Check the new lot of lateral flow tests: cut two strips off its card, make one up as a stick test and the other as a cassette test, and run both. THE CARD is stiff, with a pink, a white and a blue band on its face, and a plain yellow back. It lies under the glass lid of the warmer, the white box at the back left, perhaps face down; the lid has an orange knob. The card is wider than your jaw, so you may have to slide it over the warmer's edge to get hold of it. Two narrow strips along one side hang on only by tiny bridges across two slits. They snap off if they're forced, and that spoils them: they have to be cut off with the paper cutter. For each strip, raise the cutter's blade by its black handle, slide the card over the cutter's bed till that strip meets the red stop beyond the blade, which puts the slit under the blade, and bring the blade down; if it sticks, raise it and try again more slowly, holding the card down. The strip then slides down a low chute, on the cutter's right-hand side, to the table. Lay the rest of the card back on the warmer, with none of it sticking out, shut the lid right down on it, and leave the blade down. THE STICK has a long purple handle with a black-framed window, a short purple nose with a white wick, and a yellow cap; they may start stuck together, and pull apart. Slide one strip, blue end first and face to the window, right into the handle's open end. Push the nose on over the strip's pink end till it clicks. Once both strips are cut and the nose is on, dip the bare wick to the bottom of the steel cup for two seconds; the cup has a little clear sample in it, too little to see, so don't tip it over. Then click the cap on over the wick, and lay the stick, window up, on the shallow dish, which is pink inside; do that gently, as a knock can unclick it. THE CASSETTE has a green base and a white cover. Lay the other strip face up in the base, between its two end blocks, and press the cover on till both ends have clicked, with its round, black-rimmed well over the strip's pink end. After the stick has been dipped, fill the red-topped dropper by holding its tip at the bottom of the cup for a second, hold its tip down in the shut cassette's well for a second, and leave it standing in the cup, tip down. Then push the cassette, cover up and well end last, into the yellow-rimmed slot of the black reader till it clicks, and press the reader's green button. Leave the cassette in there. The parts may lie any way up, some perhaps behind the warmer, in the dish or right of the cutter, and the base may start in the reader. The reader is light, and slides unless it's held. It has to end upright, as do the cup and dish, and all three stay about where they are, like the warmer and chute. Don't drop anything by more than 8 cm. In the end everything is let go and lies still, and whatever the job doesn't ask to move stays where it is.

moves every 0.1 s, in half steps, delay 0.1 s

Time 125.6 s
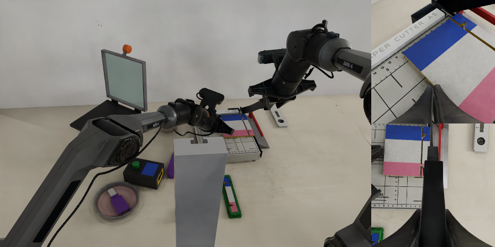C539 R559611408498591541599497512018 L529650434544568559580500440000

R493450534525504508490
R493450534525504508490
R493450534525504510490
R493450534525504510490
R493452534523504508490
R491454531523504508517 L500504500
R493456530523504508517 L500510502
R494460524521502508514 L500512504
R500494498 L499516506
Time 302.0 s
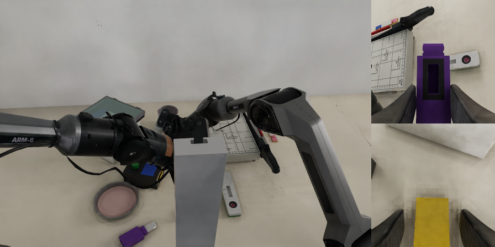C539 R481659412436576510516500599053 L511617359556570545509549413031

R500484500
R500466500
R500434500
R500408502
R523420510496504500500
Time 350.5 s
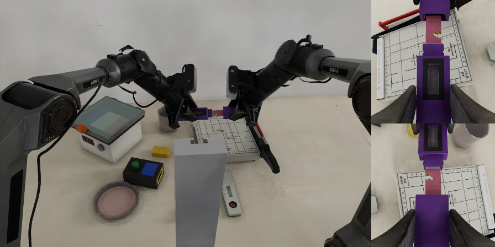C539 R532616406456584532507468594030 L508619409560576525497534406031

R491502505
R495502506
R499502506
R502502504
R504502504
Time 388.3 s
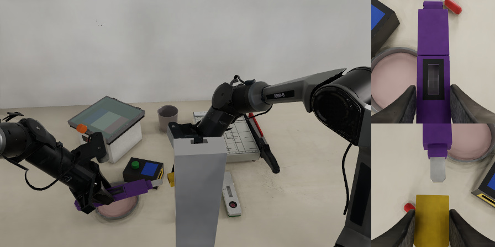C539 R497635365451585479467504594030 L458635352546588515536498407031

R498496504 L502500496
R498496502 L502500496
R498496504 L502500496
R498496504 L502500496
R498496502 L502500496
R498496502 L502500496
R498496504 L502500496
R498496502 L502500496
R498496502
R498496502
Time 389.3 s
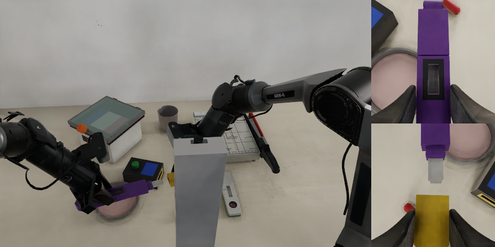C539 R497635365451584480467504594030 L459635352546588514535497406031

R498496502
R498494502
R498496502
R494500501
R492502501498498504490
R488506501498496504490
R488508499497494506490
R490508499498496504490
R490504497
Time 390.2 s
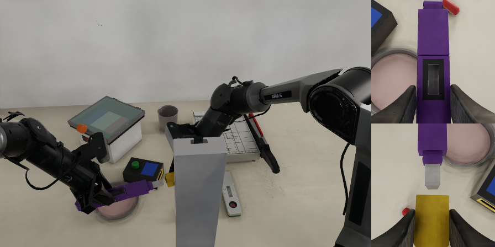C539 R495636365448583478467504594030 L459635352546588514535497406031

R488502497
R484502495
R484502495
R484502497
R488502499
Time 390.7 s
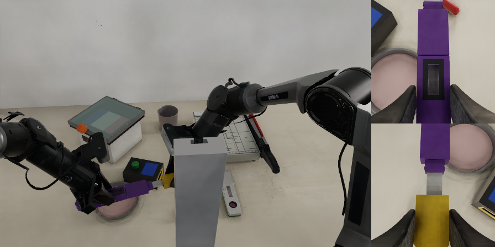C539 R492636364448583477465504594030 L459635352546588514535497406031

R492502501
R494502501
R496502502
R498504502
hold
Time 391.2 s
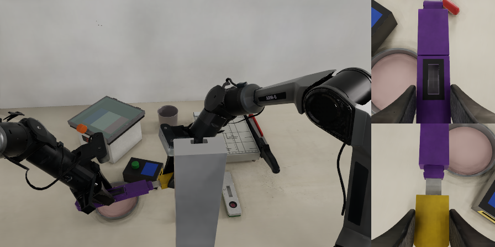C539 R491636363448583477465504594030 L459635352546588514535497406031

hold
hold
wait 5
R494498497
R488500497
R484500495
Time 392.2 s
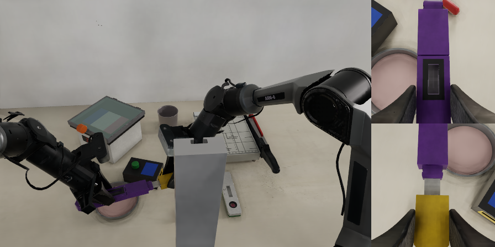C539 R491636364448583477466504594030 L459635352546588514535497406031

R483500492
R485500493
R486500495
R484500495
R483500492
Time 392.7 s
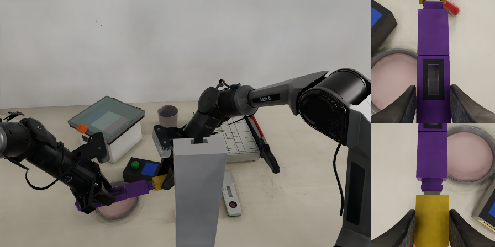C539 R487636362448582477466504594030 L459635352546588514535497406031

R483500492
R484500495
R490500497
R492500497
R494500497
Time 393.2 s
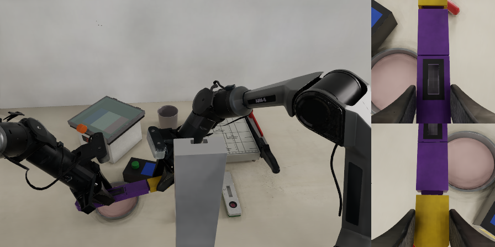C539 R485636361448582477466505594030 L459635352546588514535497406031

hold
hold
hold
hold
hold
hold
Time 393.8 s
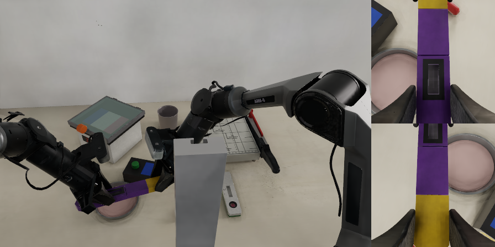C539 R484636361448582477466505594030 L459635352546588514535497406031

hold
R502498500
R500498498500498500490 L502498500
R498494496 L504496500
R498492496500498502490 L506496503502500498490
R497490494 L508494503
R497490492500498504490 L510492503
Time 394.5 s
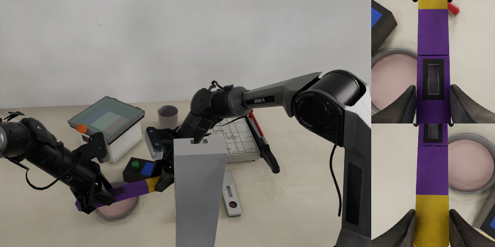C539 R484636361449583477465504594030 L459635352546588514535496406031

R497490494 L510492505502500496490
R497490494 L510492505
R498492496 L510492505
R500494498 L510492505
R504496500500500502490 L506494503
R508498503 L502496502502500498490
R510500503500502500490 L498500500500502500490
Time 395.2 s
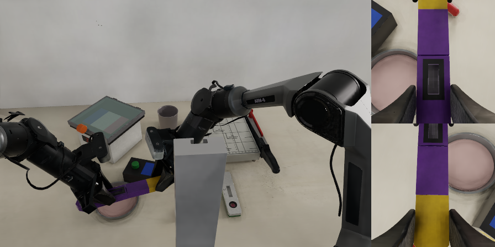C539 R484636361449583477465504594030 L459635352547587514536496407031

R512502505 L496502500
R512502503 L496502500
R512502503 L496502500500502502490
R512502503 L496500498
R510502503 L494500497
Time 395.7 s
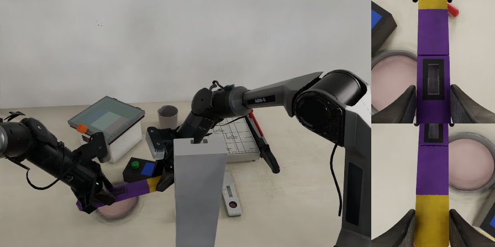C539 R485636361448583477465504594030 L459635352547587514535496406031

R510502503 L494502497
R510502503 L496502498
R510502503 L496500498
R510502503 L494502497
R510502503 L494502497
R508502503 L494502497
R508502503 L494502497
R506504503 L492502497
R506504503 L492502497
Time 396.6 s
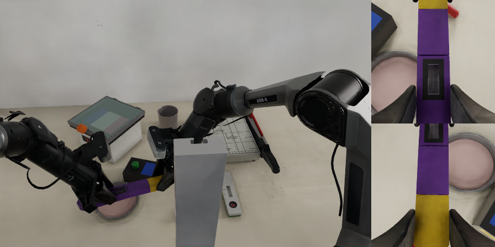C539 R485636361448582477465504594030 L460635352547587514535496406031

R506504503 L492504497
R506504503 L492504497
R506504503 L492504497
R506504503 L492504497
R506504503 L492504497
R504504502 L494504497
R504504502 L494502497
R504504502 L494502497
R504504502 L494502497
R504502502 L494502497
R504502502 L494502497
L496502498
R496498500
R490496495
R490496495
R488494495 L504498500
R487492493 L504498500
R481490488 L508494503502498496490
R477486486500498504490 L512492505
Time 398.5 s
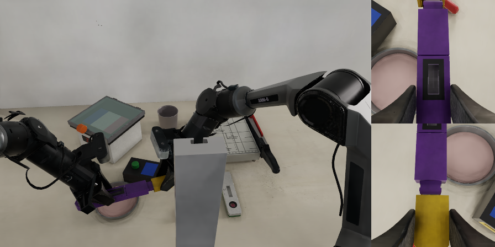C539 R487637362449583478466505594030 L459635352546588513534497406031

R473482484497496506490 L514490505503498494490
R470480481497496508490 L515488507503498492490
R468478479497496508490 L517486508503498492490
R466478479497496508490 L519486508503498492490
R475484484497498506490 L515488507503498494490
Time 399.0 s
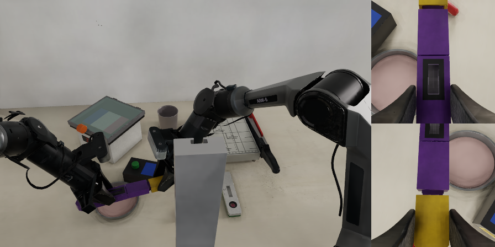C539 R485636361448582477465504594030 L459635352547587513535496406031

R481488486 L511490507
R489492493498500504490 L506494505502500498490
R496498500498500500490 L502498504
R502500502 L498500502502500500490
R506502505498502498490 L496502500
R506504505 L496502500502500502490
R507504507 L496504500
R507504507 L496502500
R506504505 L496502500
R504504502 L496502500
R502504500
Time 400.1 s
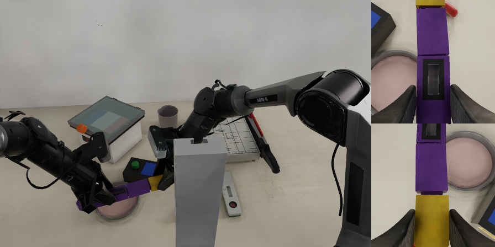C539 R485636362448582478466504594030 L459635352547587513534496406031

R502504498
R500504496
R500504496
R500502496
R498502496
R498502496
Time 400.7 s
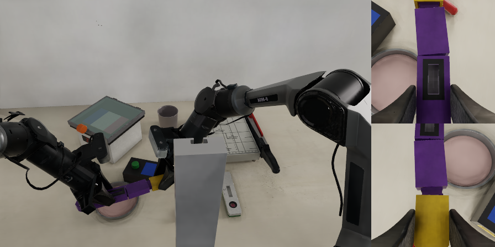C539 R486636362448583478466504594030 L459635351546588513534496406031

R498502496
R498502496
R498502496
R497502494
R497502494
R497502494
R497502494
R497502494
R498500496
hold
hold
R498498496
R498498496
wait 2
R494498495 L502498500
R493494493 L504498500
R485490489500498504490 L508494503500498496490
R479486484499498506490 L512490505
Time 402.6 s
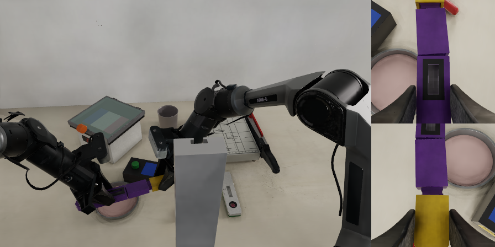C539 R486636362449583477466504594030 L459635352546588514534497406031

R474482480499496508490 L515488507503498494490
R470478479497498508490 L519486508503498492490
R471478483497498508490 L519484510503498492490
R472478481497498508490 L519482510503498492490
R474480482499498508490 L519484510503498492490
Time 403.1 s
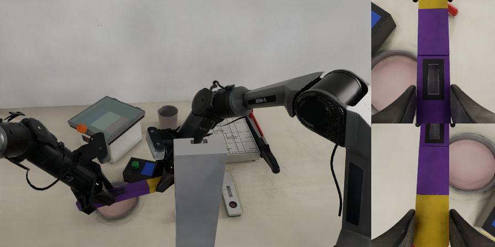C539 R485636361448582476465505594030 L459635352547587514534497406031

R475480484499498508490 L517484510501498492490
R485488493499498506490 L511490507500498496490
R496494500502500502490 L506494505
R502498504 L502498502500498498490
R507502509502500500490 L498500502500500500490
R509502511 L496502500
R509504509502502498490 L496502500498500502490
R509504509
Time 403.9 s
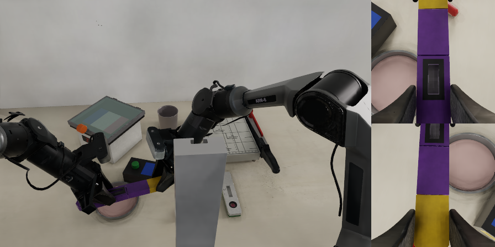C539 R485636361448582477465505594030 L459635352547587514534497406031

R507502509
R507502509
R507502509
R507504509
R507504509
R507502507
R507502507
R507502509
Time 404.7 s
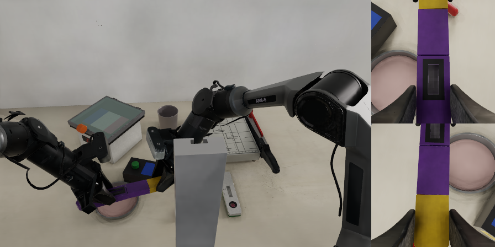C539 R485636361448582477465505594030 L459635352546587514534497406031

R507502507
R507502507
R507502509
R507502509
R507502507
R507502507
R507502509
R507502509
R507502509
R507502507
R507502509
R507502507
R507502507
R507502507
R507502507
R507502507
R507502507502502500540
R505502507500502500540
R502500504502500500534
R492494497502498502514 L508498499
R489494493 L508498499
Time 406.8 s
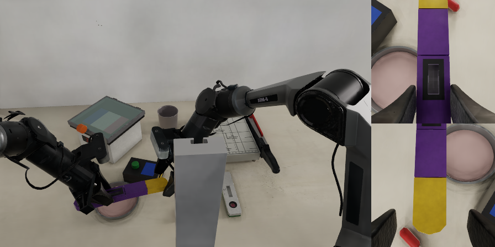C539 R487637363450583478466505594069 L458635352545588514534497406031

R487492493 L506498499
R487492493 L506498501
R487492493 L506498501
R487492493 L506498501
R487492493 L506498501
R488492495 L506498501
R488492495 L506498501
R498480500 L504498500
R508466505
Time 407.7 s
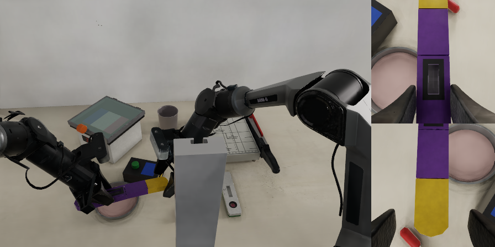C539 R487637362450584478466505594070 L458635352545588514534497406031

R525440512
R541422518
R551438515498512500500
R556464507498524500500
R578482501498546500500
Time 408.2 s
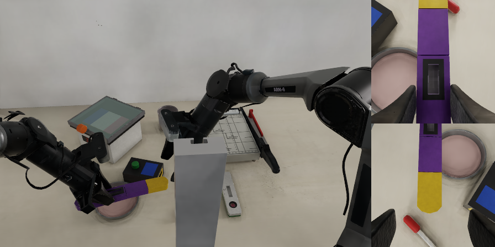C539 R493626365448583480468503595070 L458635352546588514534497406031

R600490503498562500500
R612486508502574500500 L502496498498492500490
R615484512502578502500 L504492496494482501490
R616484510502578502500 L509486495486462503490
R620486511502578502500 L508478497481448506490
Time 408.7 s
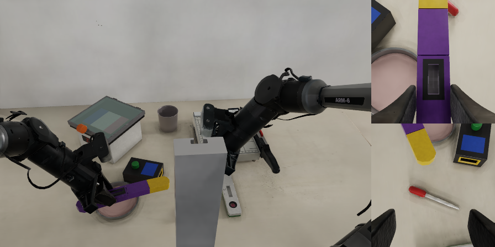C539 R515623365445583504512503599070 L460635351545588513540493408031

R620486509502578500500 L506472501481438508490
R622484509502578500500 L506468505481432506490
R624484509502578500500 L503466506483428507490
R624486509502578500500 L503468508484426505490
R624486507502578500500 L501470508484426505490
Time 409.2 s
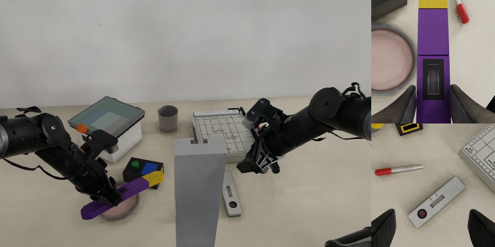C539 R539619366455582534562501579070 L462631348535593513574481436031

R624486505500578500500 L499472508484424505490
R624486501500576502500 L497474508487422509490
R625488497500576502500 L493478511489420511490
R611490496498568502500 L490482517493418513490
R597492497498560500500 L486488523495418516490
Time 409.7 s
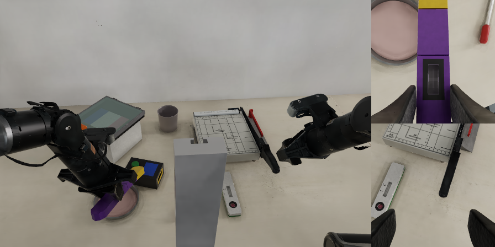C539 R567615368482581556595500530070 L462628347519597515598482491031

R569496496498542500500 L486498527500418520490
R548494498500528500500 L483504533504420522490
R526494500500516500500 L484516541513422529490
R510494501500506500500 L486526549519426536490
R504494500 L493556558528446545490
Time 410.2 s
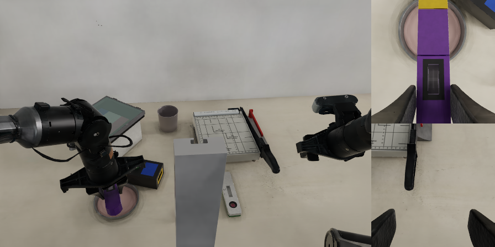C539 R576615367494582557599500510070 L461631352491598518589499545031

R502494500 L498582562533464553490
R502494502 L503582551528484541490
R502494502 L506570541522494524490
R502494502 L509544529515502509490
R502494502 L506530519510504503490
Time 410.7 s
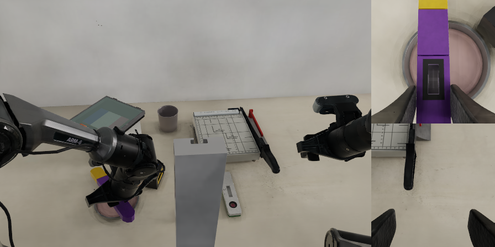C539 R577615367494582557600501510070 L460646358463589527579515559031

R502494502 L503514512506504501490
R502494502 L501504510
R502496502 L501500510
L499500508
L499498508
L499498510
L499498510
L499498508
L499498508
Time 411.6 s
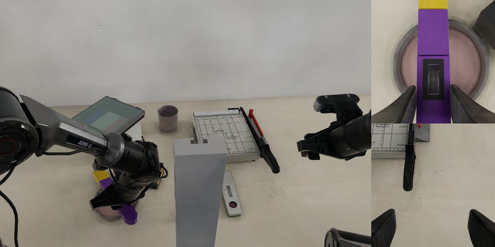C539 R577614367494581558600500510070 L461649359463588528579514560031

L499498510
L499498510
L499498510
L499498510
L499498508
L499500508
L500500504
hold
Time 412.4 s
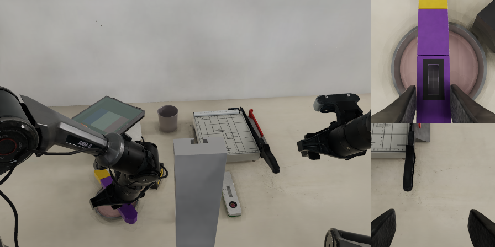C539 R577614367494581558600500510070 L461649360463588530580514559031

L498502502
L500506502
L500512502
L500516504
L500518502
L498520502
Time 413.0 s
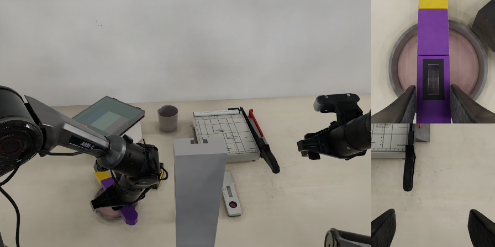C539 R577614367494581558600500510070 L461651360463588530580514559031

L498518502
L500516502
L500510504
L500508502
L498506502
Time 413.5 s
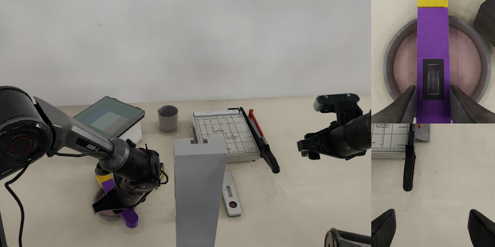C539 R577614367494581558600500510070 L461654360463588530580514559031

L498506502
L498504500
L498504500
L498504500
L498504500
L500504500
L498504500
L500504500
L500504500
L500504500
L498504500
L500504500
L500504500
L500504500
L500504498
L500504498
L500504498
L500504500
L500504500
L500504500
L500504500
L500504500
L500504498
L500504498500500500516
L500504498500500500516
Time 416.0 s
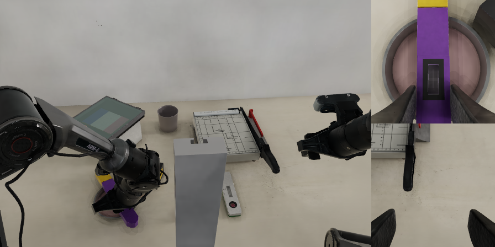C539 R577614367494581558600500510070 L461654360463588531580513559031

L500504498500500500514
hold
L500494502
L500494502
L500494502
L500494502
L500494502
L500494502
L500494502
L500476502
L500460502
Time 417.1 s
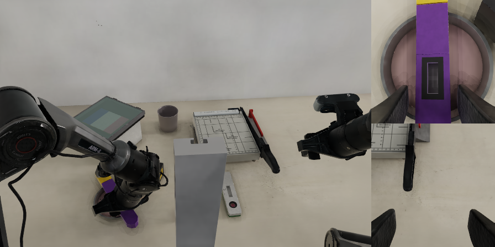C539 R577614367494581558600500510070 L461655360463588530580514558046

L500430502
L500410500
L520430498498516498500
L541462494496532496500
L571486492497554492500
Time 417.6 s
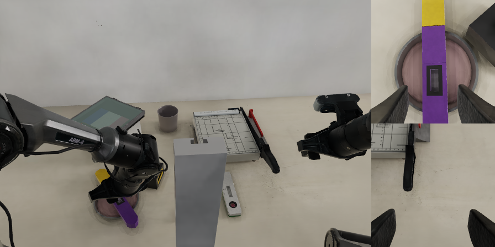C539 R577614367494581558600500510070 L462643360464588532582513555046

L595492493497570488500
L611494494497580486500
L613494494497586486500
L613494496499588486500
L617492495499588484500
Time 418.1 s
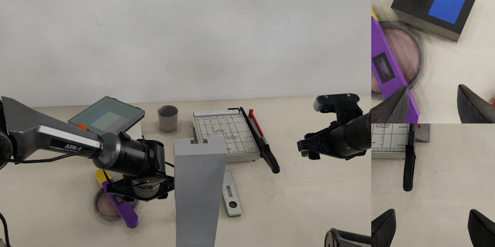C539 R577614367494581558600500510070 L479643359487591540599509511046

L607490494499578486500
L599488493499570486500
L575490495499550488500
L557494495499536492500
L534498497501520494500
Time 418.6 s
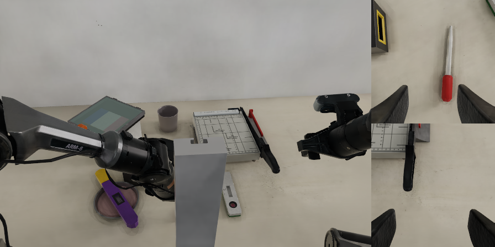C539 R577614367494581558600500510070 L496643358513591538593503463046

L524496500501510494500
L516496501501504494500
L514498501
L512498501
L512498501
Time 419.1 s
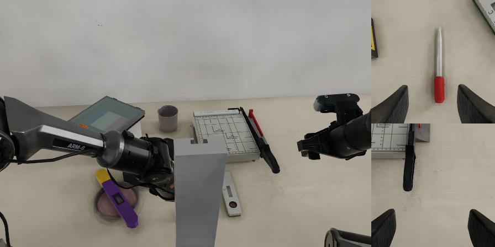C539 R577614367494581558600500510070 L497643358515591538592502460046

L512498501
L512498501
L512498501
L510498501
L508496501
L504498500
L504498500
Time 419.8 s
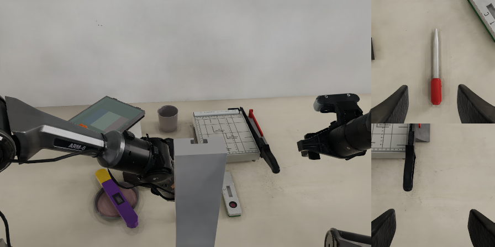C539 R577614367494581558600500510070 L498643358516591538591501459046

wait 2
L502516500500500500491
L504532498500500500491
L504564496500500500495
L501590494
L499584492
L499562492
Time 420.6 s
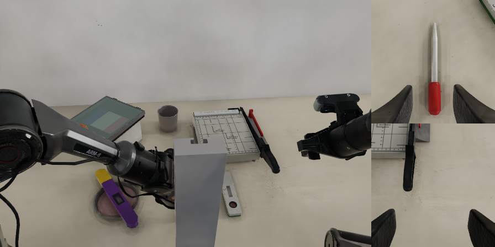C539 R577614367494581558600500510070 L499653358516591538591501459038

L499536494
L499522494
L497512494
L495508493
L495506493
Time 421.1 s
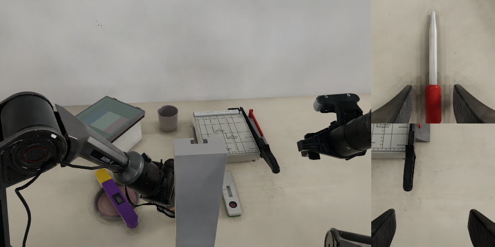C539 R577614367494581558600500510070 L500659358517591539591500459038

L495506493
L493506493
L495504493
L495504493
L495504493
L493504493
L495504493
L495504493
L497504494
L494504495
L494502495
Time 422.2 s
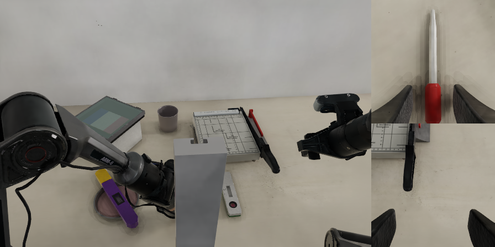C539 R577614367494581558600500510070 L500659358517591538591500459038

L494504495
L496502496
L496502496
L496502496
L496502496
L496502496
L496502496
L496502498
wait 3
L498500500500500500463
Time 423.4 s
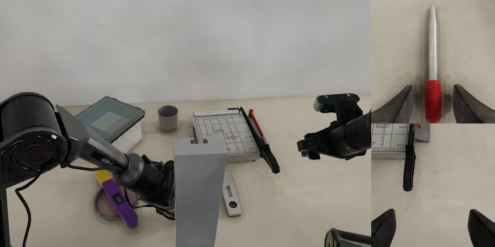C539 R577614367494581558600500510070 L499659357517591538591500459038

L498500502500500500463
L498500502500500500478
L500500502500500500487
L500500502500500500487
L500498502500500500487
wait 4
L500484502
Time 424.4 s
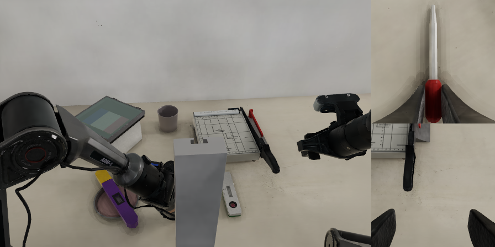C539 R577614367494581558600500510070 L499660357517591538591501459015

L500468502
L499436514502506504490
L497408528505510511490
L491408557508526527490
L481422579510538541490
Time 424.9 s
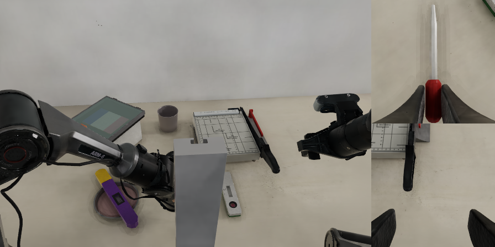C539 R577614367494581558600500510070 L500649360514591538588506452015

L473436596511548551490
L471444602511552557490
L469452602511554561490
L469452602511554561490
L469450604511556561490
